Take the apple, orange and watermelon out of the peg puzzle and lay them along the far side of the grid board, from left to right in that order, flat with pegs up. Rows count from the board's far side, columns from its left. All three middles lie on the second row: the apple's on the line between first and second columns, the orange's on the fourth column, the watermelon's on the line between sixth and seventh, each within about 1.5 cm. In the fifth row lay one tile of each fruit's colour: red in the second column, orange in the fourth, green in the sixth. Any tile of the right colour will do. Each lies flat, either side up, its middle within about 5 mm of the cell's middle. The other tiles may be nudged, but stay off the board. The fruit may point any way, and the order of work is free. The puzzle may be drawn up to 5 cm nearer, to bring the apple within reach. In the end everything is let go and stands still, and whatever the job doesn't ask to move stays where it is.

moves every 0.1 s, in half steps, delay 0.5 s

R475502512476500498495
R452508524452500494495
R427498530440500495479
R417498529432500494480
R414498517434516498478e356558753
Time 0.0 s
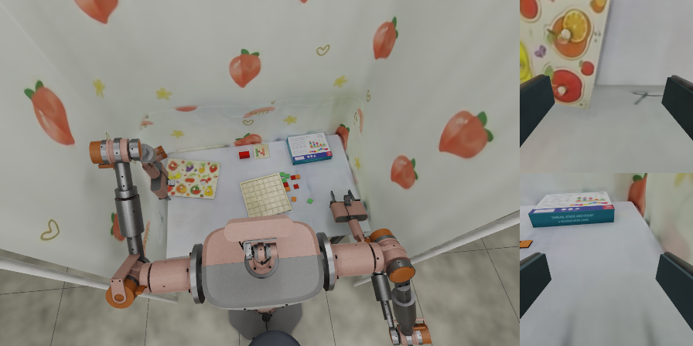C562 R592813393491537592600502509078e617790246 L386812393502600501512501401078e408665360

R415496509438532501483e358518731
R420502495445540505486
R431512484447544507490
R440526471447546511500e437470601
R449532467448546516500e465474581
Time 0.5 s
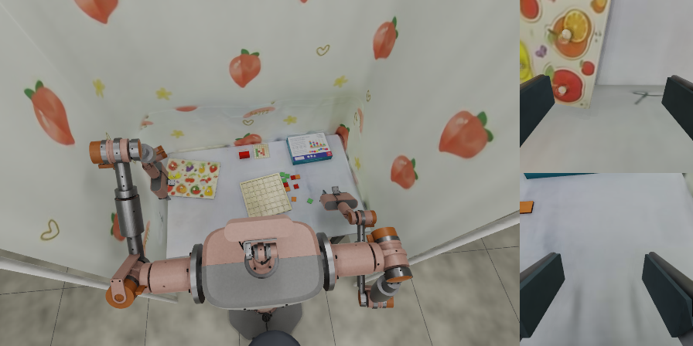C562 R579818395496576565600501505053e598806278 L386812393502600501512501401078e408665360

R472540477459534514500
R483544488469528515500
R488536495483514509500e515500511
R490526499496502504500e536508505
R496518500
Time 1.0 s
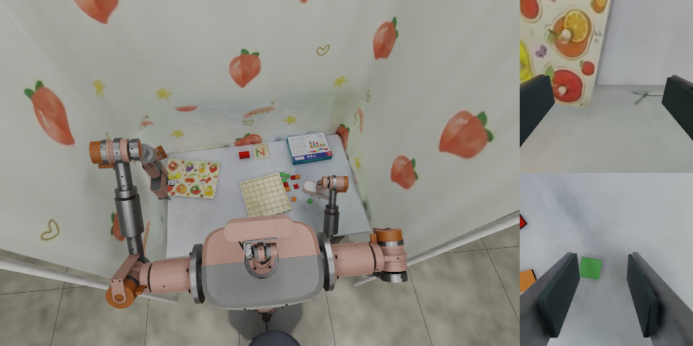C562 R563822390506598519593501464035e572805316 L386812393502600501512501401078e408665360

R496512500
R496506498e518502506
R496502498e517502508
hold
hold
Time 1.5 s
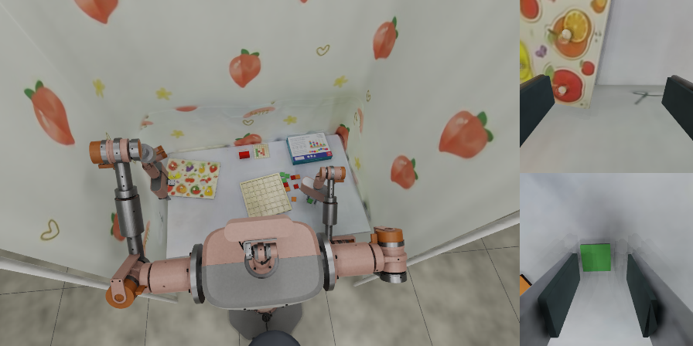C562 R560830388500600501586501449034e573803322 L386812393502600501512501401078e408665360

hold
hold
hold
hold
hold
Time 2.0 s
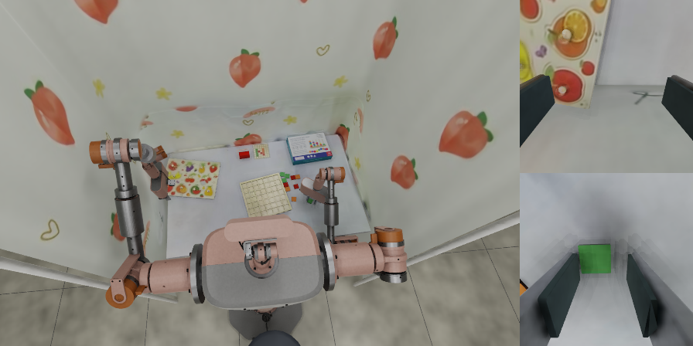C562 R560832388500600501586501449034e576804322 L386812393502600501512501401078e408665360

R494508501498498500500
R490518505498496500500
R492518505
R496514502e532504507
R500506500500500500486e531504509
R506502501500498498486
R500502502500498500494
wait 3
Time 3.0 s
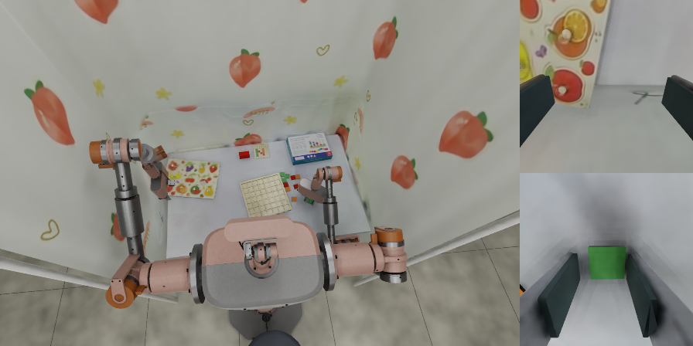C562 R558835389500600500587500450031e577804323 L386812393502600501512501401078e408665360

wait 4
R494472501500490500500
R488442503500480500500
R441436509502456500500
R396444513502438500500e482470571
R368468513500430500500e472466566
R366488515500428500500
R377504511500438500500
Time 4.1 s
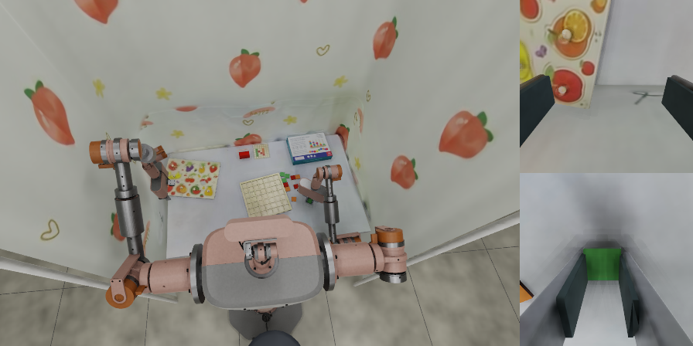C562 R558832388500600498589499455022e578803326 L386812393502600501512501401078e408665360

R391510511502448500500
R425518506500470500500e487480529
R454526502500492500500e504490522
R484526503
R500522502
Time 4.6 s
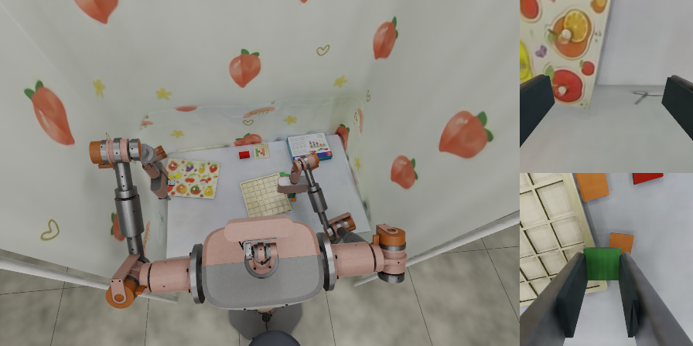C562 R531823391500600499600500509022e572797339 L386812393502600501512501401078e408665360

R504516500
R502512498e523500512
R500506498e521498514
R504502502
hold
